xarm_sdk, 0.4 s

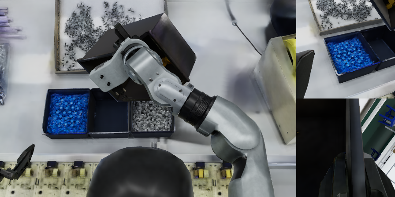R 424 81 286, 69 36 -63, 37 57 73, 8. L 221 292 218, 91 -32 -28, -32 -95 5, 82. Camera 0 -2 882, 45 3 -89, 5 -100 -1
right.set_servo_cartesian([424.2, 81.2, 285.9, 130.8, 15.2, 130.2])
right.set_gripper_position(81)
left.set_servo_cartesian([220.8, 291.7, 217.5, 170.7, -73.7, -9.9])
left.set_gripper_position(850)

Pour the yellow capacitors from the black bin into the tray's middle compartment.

right.set_servo_cartesian([428.7, 81.3, 298.5, 129.0, 14.8, 129.3])
right.set_gripper_position(0)
left.set_servo_cartesian([220.8, 291.7, 217.6, 170.8, -73.7, -10.0])
